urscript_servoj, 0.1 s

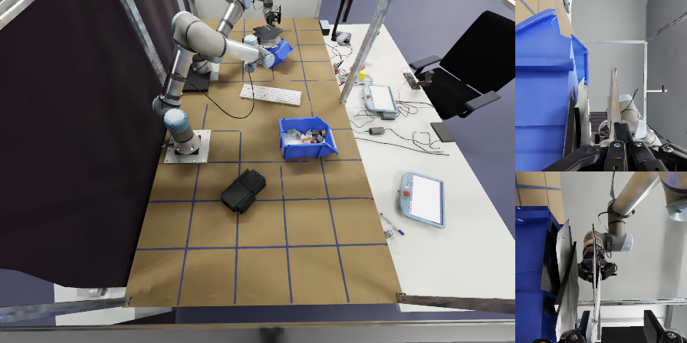R joints 129 -53 83 -30 51 90, 445 367 230, 21 98 0, 0 0 100, 50. L joints -34 -151 -47 -167 49 92, 558 639 193, 15 -99 7, 3 7 100, 1. Camera 421 -1131 1018, 0 49 -87, 100 -1 -1
servoj([2.2485, -0.9179, 1.4453, -0.5285, 0.8893, 1.5693]) # right
rq_move(111) # right
servoj([-0.5986, -2.6350, -0.8247, -2.9177, 0.8468, 1.6036]) # left
rq_move(253) # left

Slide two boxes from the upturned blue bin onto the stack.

servoj([-0.5974, -2.6254, -0.8246, -2.9265, 0.8480, 1.6034]) # left
rq_move(255) # left
